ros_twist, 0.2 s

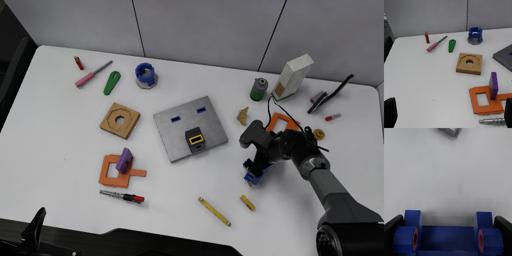R 376 -186 62, 14 23 -96, 86 -51 0, 80. L 115 311 276, 89 2 -46, -2 -100 -7, 100. Camera 101 -46 870, 38 6 -92, 16 -99 0

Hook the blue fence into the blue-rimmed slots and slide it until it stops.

right_twist: {linear: {x: 0.096, y: 0.076, z: 0.066}, angular: {x: 0.05, y: -0.22, z: -0.25}}
right_gripper: {position: 0.039}
left_twist: {linear: {x: 0.000, y: 0.000, z: 0.000}, angular: {x: 0.00, y: 0.00, z: 0.00}}
left_gripper: {position: 0.100}
